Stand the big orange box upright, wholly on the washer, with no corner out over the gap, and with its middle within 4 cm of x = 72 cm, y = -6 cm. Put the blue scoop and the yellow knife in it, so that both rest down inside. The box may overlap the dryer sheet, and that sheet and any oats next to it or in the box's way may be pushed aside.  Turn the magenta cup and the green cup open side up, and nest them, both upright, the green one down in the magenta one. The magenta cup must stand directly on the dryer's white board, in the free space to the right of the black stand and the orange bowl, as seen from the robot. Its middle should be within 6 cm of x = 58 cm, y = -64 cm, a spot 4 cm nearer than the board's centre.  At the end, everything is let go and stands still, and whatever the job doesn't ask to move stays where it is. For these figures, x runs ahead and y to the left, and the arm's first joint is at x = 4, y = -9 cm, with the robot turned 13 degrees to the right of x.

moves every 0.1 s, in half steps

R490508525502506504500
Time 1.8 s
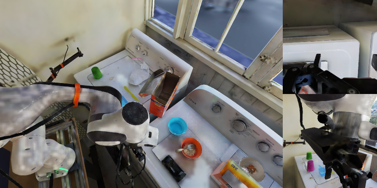C554 R490673297492600502443494582089e381573289

R479516550501514510500
R457532597502526518500
R442544633504536526500
R430552656503542532500
R425554664503546534500
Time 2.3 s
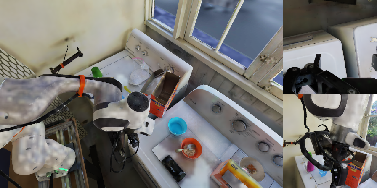C554 R483679317481598507459486590089e384572292

R425556662501546536500
R425556660499546538500
R426554658496546540500
R427554660494546540500
R429550660492546539500
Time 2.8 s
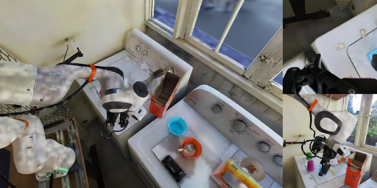C554 R468690348462591515489479597089e394573300

R433548663490544541500
R435548663488544541500
R437550663488542543500
R439550663486540543500
R441552663486540545500
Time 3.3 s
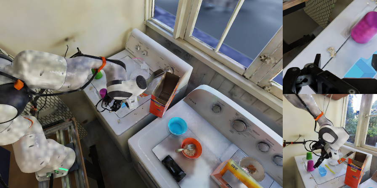C554 R454700379446581523520486597089e406576312

R449546646486534541500
R456540629487530537500
R469528596489524529500
R479516572492518523500
R488504549494514518500
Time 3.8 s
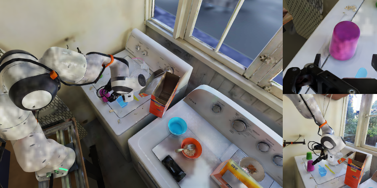C554 R447708398436572527536497593089e415583324

R491498535495510514500
R494494524497508510500
R495492516497506508500
R493492511497504506500
R493492509497502506500
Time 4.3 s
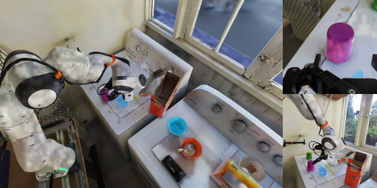C554 R446708401435571528538498592089e417584325

R493492507497502506500
R493492507497502506500
R495494506
R497496506
hold
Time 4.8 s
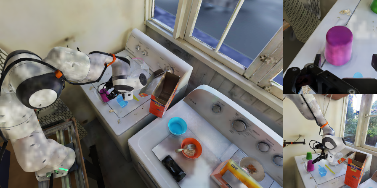C554 R446707402434569528539500592089e417584326

hold
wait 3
R486516503
R471530507
R457546510
R449560511
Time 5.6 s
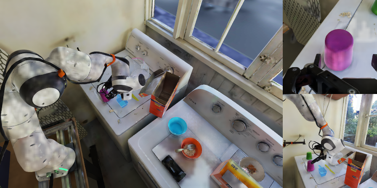C554 R442710404432568528539502592089e418585327

R447566511
R447568509503500494500
R455558504503500492500
R466550501505500492500
R478536496505500492500
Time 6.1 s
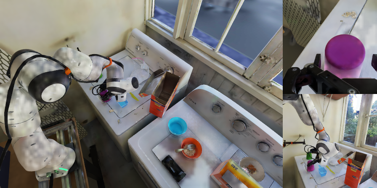C554 R432720407432568528540503592089e418587331

R486526495505498492500
R495516491503498492500
R499512492503498492500
R501510492503500492500
R503510492503500492500
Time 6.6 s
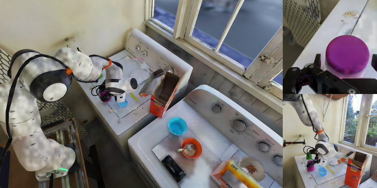C554 R431721408432568528540503592089e419588332

R501510492503500492460
R501510492503498492460
R499506492503498494460
R499502494502498496460
R498498496502500498460
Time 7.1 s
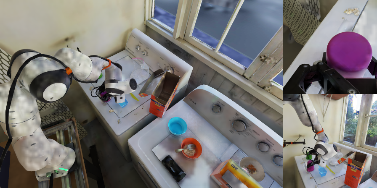C554 R431723407433569528539501592067e418588332

R498498496502500498460
R500498496500500498460
R500498496
hold
hold
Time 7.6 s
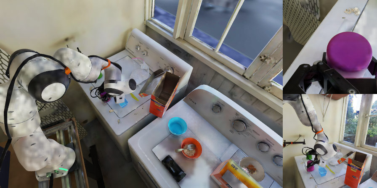C554 R431723407434570528540500592067e417587331

hold
R500472500
R500446500
R503424494498500500490
R501410484492500499490
R510416455478502494490
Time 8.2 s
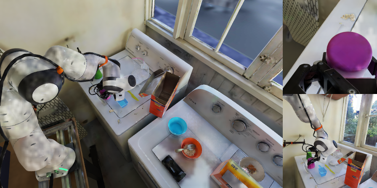C554 R432715407436571528539499592067e414584328

R521428428469504489490
R534448395455506484490
R541462375446508479490
R548474364440510475490
R550480362438512472490
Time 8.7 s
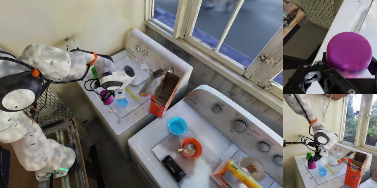C554 R441708388448585508543518589067e405577319

R556484364439512468490
R562486367441512467490
R572488370443514463490
R580492373447514461490
R589496375450514457490
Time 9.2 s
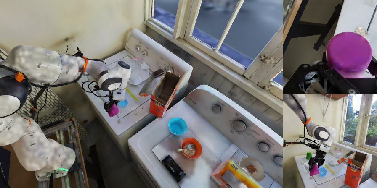C554 R454707364470593479554535576067e401575313

R597500380454514454490
R608502387458514450490
R616506392462512448490
R625506399467510447490
R633508405471510445490
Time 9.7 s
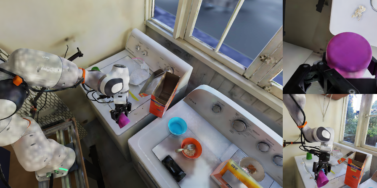C554 R474707344499590456569533565067e402575312

R642510414475508446490
R650514421477506446490
R657516430479504446490
R662516436481504444490
R653516447484502450490
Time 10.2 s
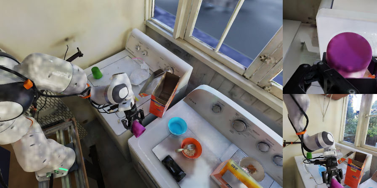C554 R498708331528579446578514561067e407577314

R644518457486502455490
R623526467489502463490
R607536471491502469490
R582552479492502479490
R564566484493504485490
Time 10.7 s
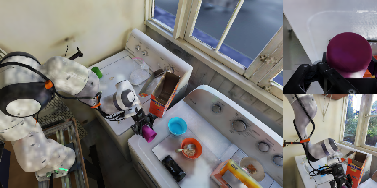C554 R513714326543570443579502561067e416582319

R551566489495504490490
R543562492495502491490
R541546492497502494490
R539532491497502494490
R537516491497502494490
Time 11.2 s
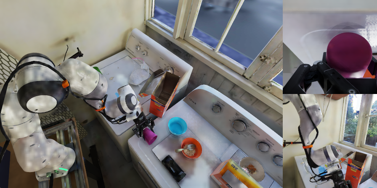C554 R514723326543569442580501561067e422586324

R537508489497500494490
R535502489497500494490
R533502489496500496490
R531502489496502496522
R531502489496502496522
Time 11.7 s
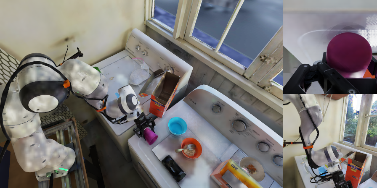C554 R516723325544568442580501561070e423587325

R527504490496502496522
R519504492496500498515
R510504497498500498506
hold
hold
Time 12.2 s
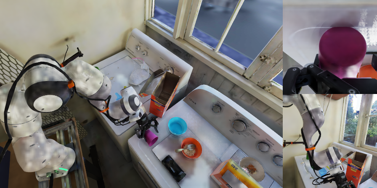C554 R519724324545567441580500560089e425589326

R496496500
R496496500
R496496500
R496496500
R496496500
R496496500
R496496500
R496496500
R496496500
R496496500
R496496500
R496496500
R496498500
R496498500
hold
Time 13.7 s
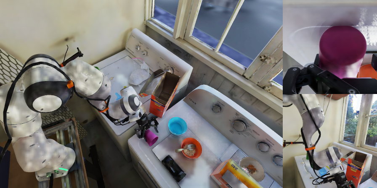C554 R519724324545567441580500560088e425588325

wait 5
R500502500507500507500
R500502500515500513500
R498504500530500525500
R498506500543500534500
R500504500553500539500
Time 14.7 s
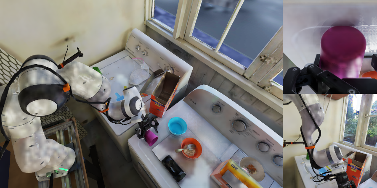C554 R518725325536578450580501559088e425587321

R500500500557498539500
R500500504555496537500
R499500506551496535500
R501502510549496533500
R503504510549496531500
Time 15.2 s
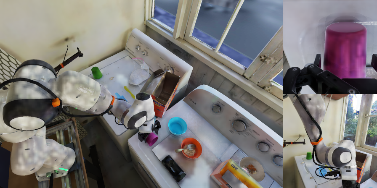C554 R516725324513597478581503559088e425584311

R509504511551496531500
R513502507553498531500
R518502504553498535500
R522504506555498537500
R525510508557500537500
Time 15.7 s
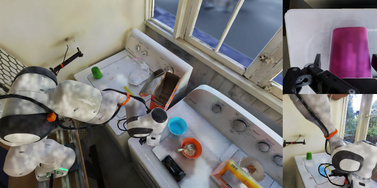C554 R513723324490599509580503560088e428585302

R529514511559500537500
R531518513561502538500
R535518513561502538500
R537518511559502535500
R539518512557504535500
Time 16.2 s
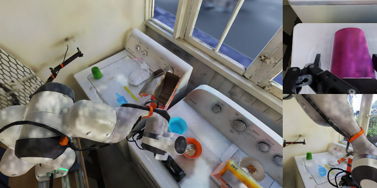C554 R512723325465585540579503561088e439593293

R539518510550504529500
R539518510542504522500
R539518508533504515500
R537516507525504510500
R534512507521506508500
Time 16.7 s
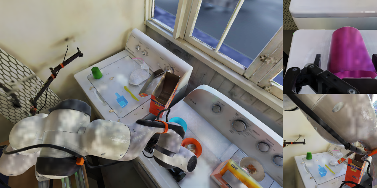C554 R513723326454570555578503562088e448604287

R532510505519506508500
R530510503516506503500
R528512500512506501500
R526514498510506499500
R524512500508506499500
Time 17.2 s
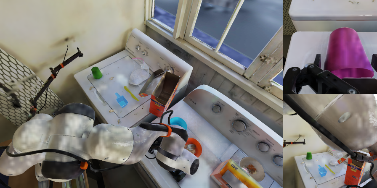C554 R514723327452566558578502562088e450607285

R524512500508506499460
R520512498506506501460
R514510497504504500460
R508506499502502500460
R504506500500500498460
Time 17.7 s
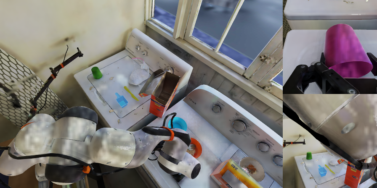C554 R516724326454563562580500560073e451609284

R502508500498500498460
R500508500498500500460
R500508500
R500508500
R500508500
R500508500
R500480500
R500452500
R506418497494500495490
R509388491491500493490
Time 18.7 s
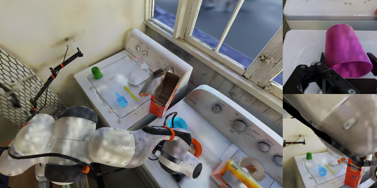C554 R518721326455564562580498560073e450608284

R524366478479498484490
R535356465470498477490
R549360450458498470490
R556370439451498464490
R572394418449498461490
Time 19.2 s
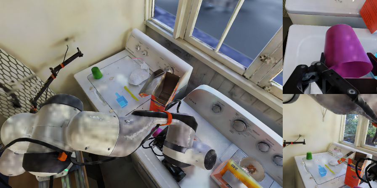C554 R530698320467581549578493563073e442597288

R583412405449500461490
R595438386453500464490
R606456373457500468490
R613476363458500470490
R621488360462500473490
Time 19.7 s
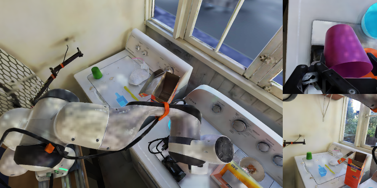C554 R548688298487596525575493565073e440595290

R622506366461498468490
R624516373457496466490
R608526391451494464490
R593528408447492461490
R570530434445492459490
